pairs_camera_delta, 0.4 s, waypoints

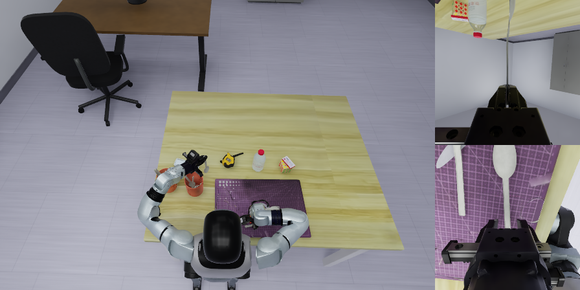R 169 366 1146, -1 57 82, 16 81 -56, 29. L -53 54 1059, 68 -37 63, -71 -56 43, 1. Camera 1184, 1 -57 -82

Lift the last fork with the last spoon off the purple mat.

R: position x=+0 y=+0 z=+0 grip=+1 | L: position x=-60 y=+10 z=-37 rotation rx=+0.9 ry=-6.5 rz=-5.6 grip=-1
